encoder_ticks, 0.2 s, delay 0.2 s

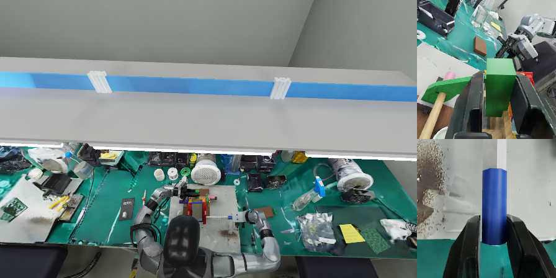R joints -27 -83 33 8 21 -23 59, 239 -223 71, 14 53 -84, 97 9 22, 19. L joints -67 48 -38 17 -75 41 -54, 313 -1 188, 2 -99 -12, -84 -9 54, 20. Camera -48 -66 1090, 64 3 -76, 7 -100 2
1738,1101,2427,2140,2289,1785,2716,19,1290,2589,1611,2246,1198,2509,1430,20

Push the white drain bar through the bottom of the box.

1741,1092,2429,2103,2288,1816,2701,0,1290,2589,1611,2246,1198,2509,1431,0
